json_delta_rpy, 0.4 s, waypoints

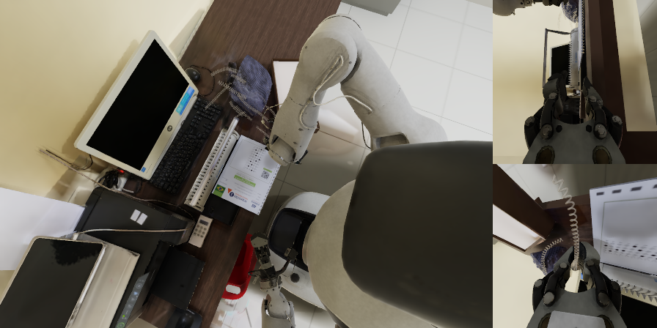R 312 -293 56, 23 -37 -90, 27 91 -31, 8. L 224 79 39, 62 -78 0, 1 0 -100, 26. Camera 275 53 960, 10 -23 -97, -92 -39 0

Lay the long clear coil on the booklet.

{"right": {"position": {"x": 19.0, "y": 79.5, "z": 28.4}, "rotation": {"roll": 12.8, "pitch": 4.0, "yaw": -22.1}, "grip": 0.00}, "left": {"position": {"x": 0.0, "y": 0.0, "z": -0.1}, "rotation": {"roll": 0.0, "pitch": 0.0, "yaw": -0.1}}}
